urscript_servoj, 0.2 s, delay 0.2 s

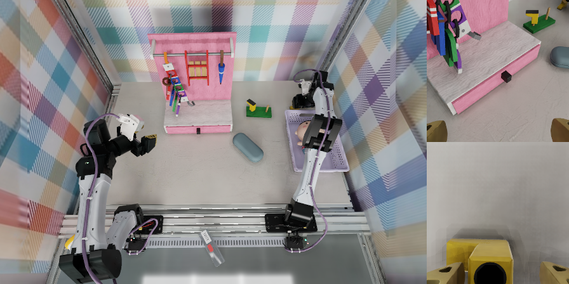R joints -16 150 138 -55 -9 -20, 576 -452 42, 42 3 -91, 9 -100 0, 46. L joints 8 49 52 -37 41 24, 267 232 282, 71 -57 -42, -62 -78 1, 64. Camera -161 1 954, 50 0 -87, -1 -100 -1
servoj([-0.2804, 2.6203, 2.4144, -0.9583, -0.1591, -0.3492]) # right
rq_move(130) # right
servoj([0.1392, 0.8520, 0.9104, -0.6485, 0.7140, 0.4230]) # left
rq_move(79) # left

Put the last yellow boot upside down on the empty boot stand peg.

servoj([-0.2728, 2.6217, 2.4063, -0.9492, -0.1651, -0.3471]) # right
rq_move(251) # right
rq_move(78) # left
